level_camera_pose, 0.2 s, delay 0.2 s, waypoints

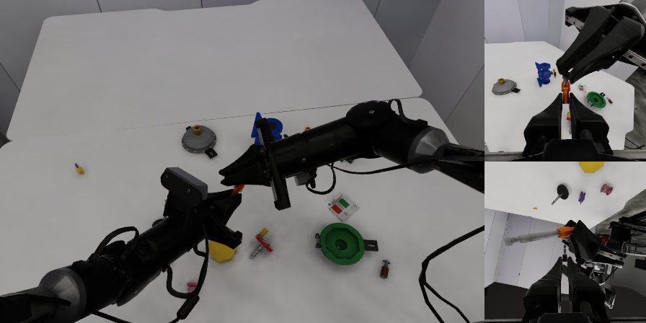R -18 440 303, -91 40 -9, 19 20 -96, 6. L -18 500 299, 63 34 70, 77 -16 -61, 9. Camera 688, 0 80 60, 100 0 0
R496610326409540491519520404006 L496625325563534570577484439009

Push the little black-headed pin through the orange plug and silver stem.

R497612327409540492517519403000 L496625325563534570577483439000
